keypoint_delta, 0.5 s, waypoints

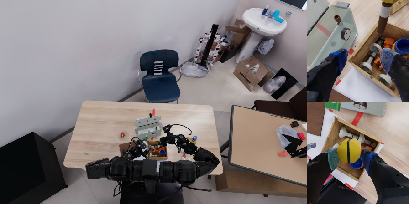R 72 1125 417, -44 84 32, 84 25 48, 30. L -29 1161 401, 64 45 62, 62 18 -76, 45. Camera 1321, 0 84 54, 100 -1 0

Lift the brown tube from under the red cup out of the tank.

R605500551573529518527511478 L582460598414568514418592454
